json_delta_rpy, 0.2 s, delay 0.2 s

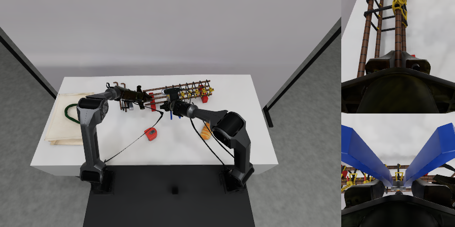R 390 -17 168, 59 11 -80, -16 99 2, 44. L 467 116 110, 32 -66 -68, -95 -19 -26, 12. Camera -161 3 1003, 51 -1 -86, -1 -100 1

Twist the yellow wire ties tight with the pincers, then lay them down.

{"right": {"position": {"x": -1.2, "y": -0.4, "z": 0.8}, "rotation": {"roll": 0.0, "pitch": 0.2, "yaw": 0.1}, "grip": 0.58}, "left": {"grip": 0.00}}
